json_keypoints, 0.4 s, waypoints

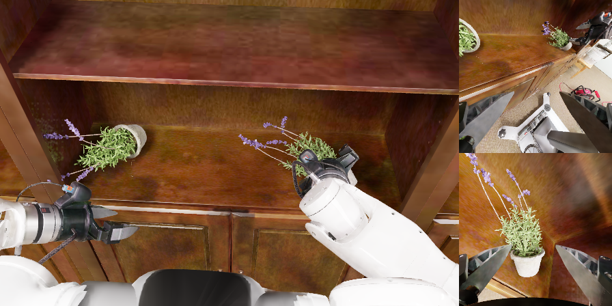R 517 -258 125, 84 -15 -52, 30 -68 67, 87. L 349 209 105, 46 -65 -61, -60 -73 33, 86. Camera -138 -48 885, 67 3 -74, 5 -100 0
{"right": {"points": [416.3, -240.8, 188.1, 501.1, -221.8, 89.4, 532.9, -294.9, 160.7]}, "left": {"points": [293.9, 287.3, 178.1, 316.6, 170.6, 122.4, 380.7, 248.2, 87.7]}}

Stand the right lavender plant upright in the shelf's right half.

{"right": {"points": [419.1, -233.6, 182.0, 504.8, -222.0, 83.1, 534.9, -291.3, 158.9]}}
